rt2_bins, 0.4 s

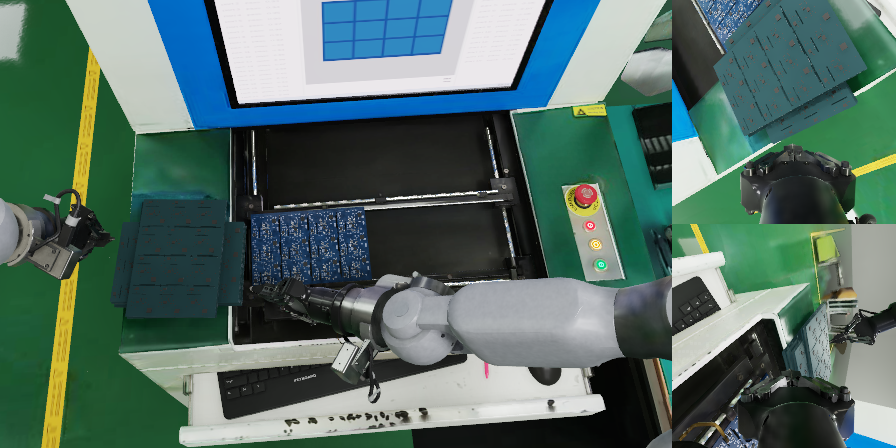R 488 130 23, 42 76 -50, 24 44 87, 0. L 595 358 20, 34 -23 -91, -75 51 -42, 0. Camera 153 32 958, 42 -4 -91, -9 -100 0

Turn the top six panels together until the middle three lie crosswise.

0 128 128 127 128 128 128 253 128 128 126 128 128 128 255
